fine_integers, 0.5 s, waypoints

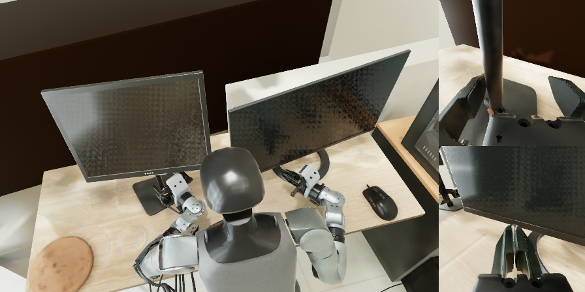R 259 -187 94, 79 61 -7, 61 -80 -1, 0. L 331 187 71, 86 50 -9, 51 -86 2, 82. Camera -247 53 927, 62 -6 -78, -17 -98 -7
25852,-18700,9353,-19162,-6333,-17821,0,33120,18727,7068,-20138,-5709,-18601,8180

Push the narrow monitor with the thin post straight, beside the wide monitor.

25829,-18694,9363,-19162,-6333,-17821,0,37698,14586,9929,-19555,-5646,-19737,8180
